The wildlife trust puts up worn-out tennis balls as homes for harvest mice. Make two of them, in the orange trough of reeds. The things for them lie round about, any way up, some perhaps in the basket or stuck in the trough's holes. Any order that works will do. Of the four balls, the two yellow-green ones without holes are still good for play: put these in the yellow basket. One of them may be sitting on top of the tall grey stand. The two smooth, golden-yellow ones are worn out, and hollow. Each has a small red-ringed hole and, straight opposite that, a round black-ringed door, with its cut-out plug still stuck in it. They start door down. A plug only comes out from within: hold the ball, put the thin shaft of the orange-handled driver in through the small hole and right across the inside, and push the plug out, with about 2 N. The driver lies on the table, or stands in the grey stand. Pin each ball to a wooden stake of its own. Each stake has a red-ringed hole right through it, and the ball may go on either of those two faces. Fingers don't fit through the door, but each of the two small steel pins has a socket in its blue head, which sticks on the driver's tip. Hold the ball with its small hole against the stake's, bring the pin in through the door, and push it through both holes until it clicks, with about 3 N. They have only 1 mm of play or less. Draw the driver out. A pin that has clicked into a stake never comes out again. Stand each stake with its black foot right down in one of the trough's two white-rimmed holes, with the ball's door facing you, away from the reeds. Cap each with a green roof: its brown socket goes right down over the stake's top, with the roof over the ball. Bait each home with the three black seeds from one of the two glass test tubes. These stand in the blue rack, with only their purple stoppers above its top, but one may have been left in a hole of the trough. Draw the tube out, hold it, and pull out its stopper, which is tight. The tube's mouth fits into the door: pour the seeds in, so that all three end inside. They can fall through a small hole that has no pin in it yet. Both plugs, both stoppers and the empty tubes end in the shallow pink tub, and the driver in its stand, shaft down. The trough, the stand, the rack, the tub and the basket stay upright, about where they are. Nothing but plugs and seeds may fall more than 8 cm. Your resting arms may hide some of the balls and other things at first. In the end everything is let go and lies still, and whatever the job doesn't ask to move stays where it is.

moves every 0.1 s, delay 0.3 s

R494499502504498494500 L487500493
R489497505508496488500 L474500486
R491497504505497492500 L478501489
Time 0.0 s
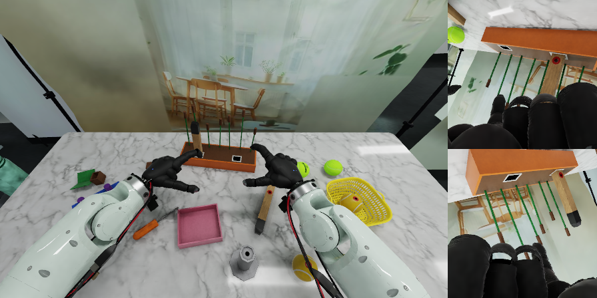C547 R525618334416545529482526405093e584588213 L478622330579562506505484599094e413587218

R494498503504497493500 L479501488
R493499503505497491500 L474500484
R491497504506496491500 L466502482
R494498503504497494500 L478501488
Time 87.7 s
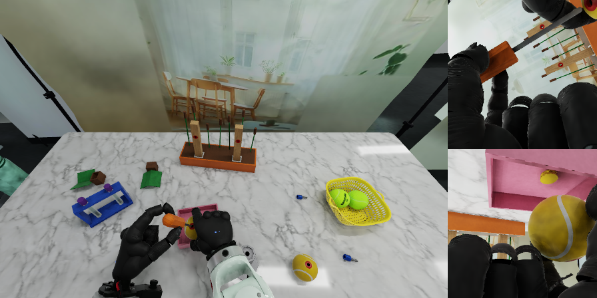C547 R486638297442579521497524403060e567594198 L477599287589478539459497591019e394574201

L499487498
L498475496
R501487500499502502490 L499462497
R502473501497504503490 L500455498
R513469505497506504490 L500470499
R524472508497506504490 L500489499
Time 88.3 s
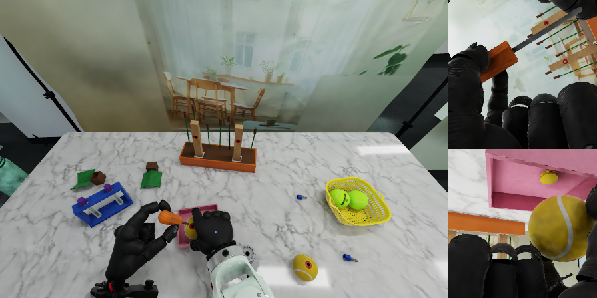C547 R486638297442579521497524403060e567594198 L476592286589479540459497591019e392571200

R525480508496506503490
R528489510497506503490
R533498510497506504490
R536502511497506503490
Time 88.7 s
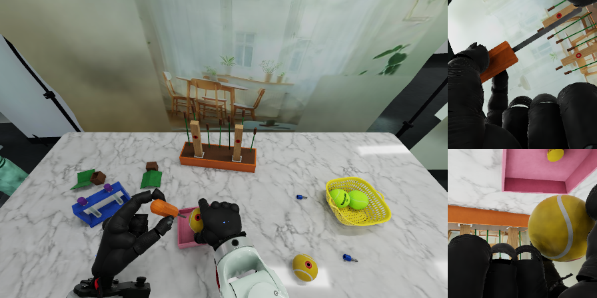C547 R491628299439577521489518402060e569593196 L476583286589479540459497591019e388567200

R534506511497506503490
R534511511496506503490
R533514509496506502490
R530518509497506502490
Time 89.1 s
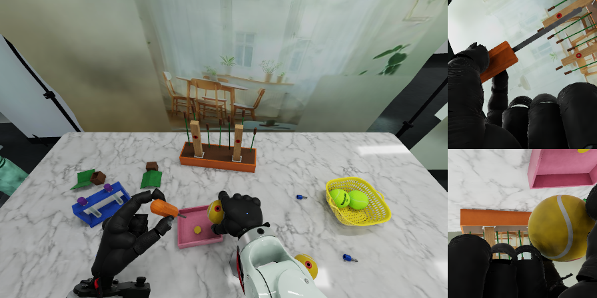C547 R503627303437574522480512403060e573592195 L476583286589479540459497591019e388567200

R528523508496506503490
R527524507496506503490
R521524506497505503490
R515524504497504502490
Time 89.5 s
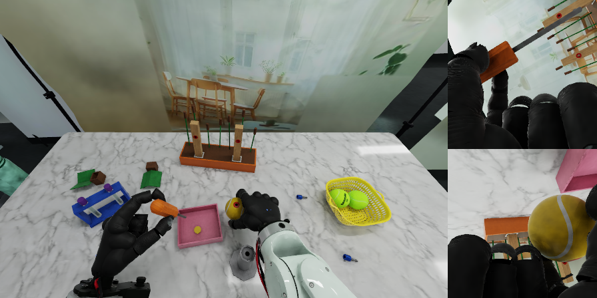C547 R515633306435572523472505404060e575591194 L476583286589479540459497591019e388567200

R512521503497504501490
R507511503498503501490
R503509502
R502510502
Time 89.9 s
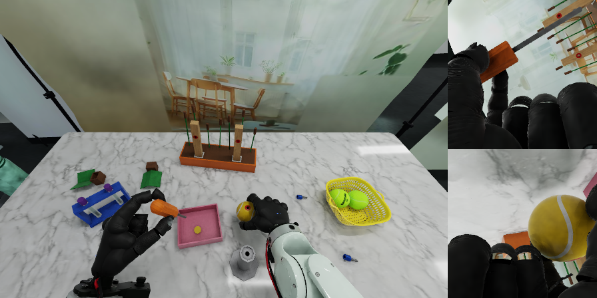C547 R522643308434571523466500406060e574591194 L476583286589479540459497591019e388567200

R502511501
R502508502
R501505501
R501505501
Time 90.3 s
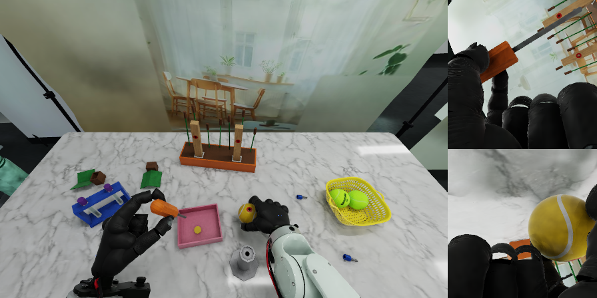C547 R524647309434571524465498406060e573592194 L476583286589479540459497591019e388567200

R500506501
R500507501
R500505501
R500503501500500500529
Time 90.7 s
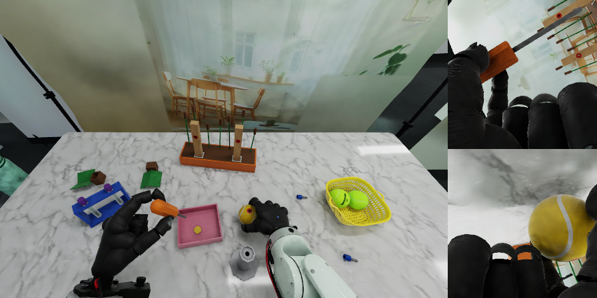C547 R524650309434571524464498407060e572592195 L476583286589479540459497591019e388567200

R500501500500500500529
R500501499500500500521
hold
hold
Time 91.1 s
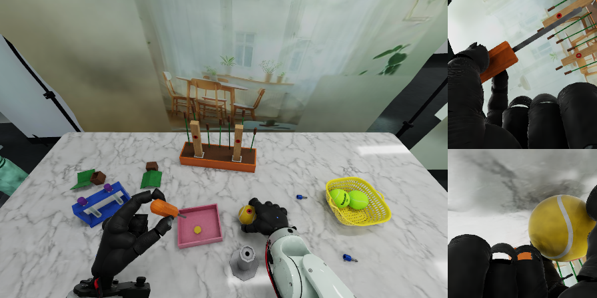C547 R524651309434571524464499407071e572592195 L476583286589479540459497591019e388567200

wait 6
R506488499
R512476497
R522473503500497494500
R527477508499494487500
